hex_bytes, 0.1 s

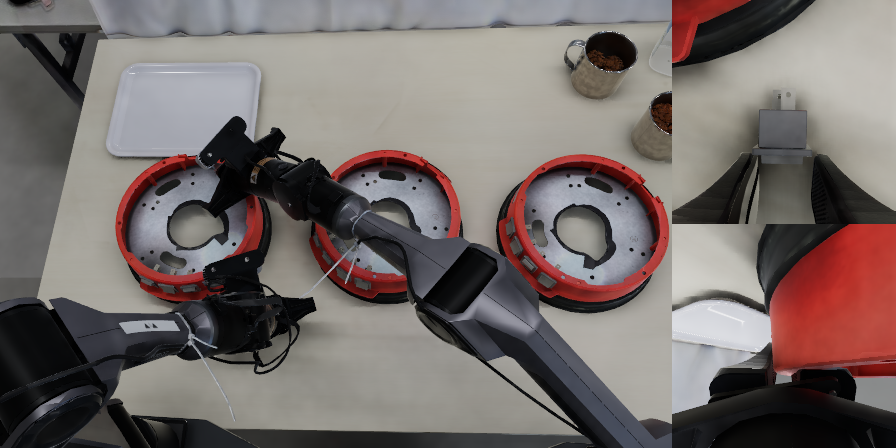R -230 786 435, -65 58 49, -60 0 -80, 13. L -166 835 200, -10 96 25, 96 3 27, 29. Camera 853, -6 92 39, 100 7 0

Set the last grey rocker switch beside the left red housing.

800800800800800800FFF7FA800808800800800B41
